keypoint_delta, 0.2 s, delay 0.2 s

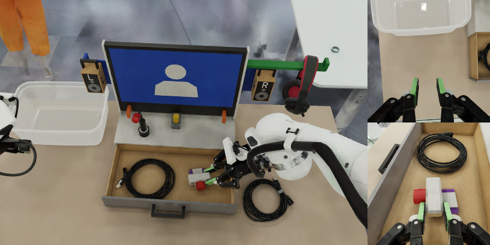R 82 959 469, -82 56 -10, -12 0 99, 29. L -430 748 445, 2 92 39, 100 1 -7, 31. Camera 1009, 0 82 58, 100 0 0

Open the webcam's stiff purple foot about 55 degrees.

R500487490496499529503499472 L526500493503497504512500504
